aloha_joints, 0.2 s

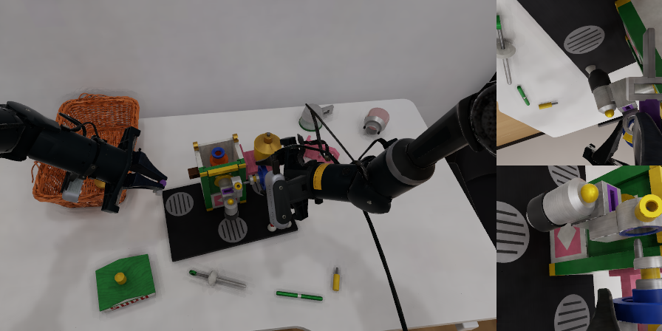R joints 20 120 -45 -35 -38 -55, 386 -80 151, 55 59 -59, 67 11 73, 49. L joints -6 118 -68 -57 49 -39, 375 116 179, 4 -66 -75, 94 -24 26, 11. Camera 8 -5 695, 60 -7 -80, -11 -99 0
[-0.106, 2.059, -1.194, -0.995, 0.855, -0.675, 0.11, 0.351, 2.088, -0.794, -0.612, -0.669, -0.957, 0.49]

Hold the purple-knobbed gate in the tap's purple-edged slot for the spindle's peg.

[-0.196, 2.153, -1.194, -1.370, 0.940, -0.690, 0.00, 0.351, 2.088, -0.794, -0.612, -0.669, -0.957, 0.06]
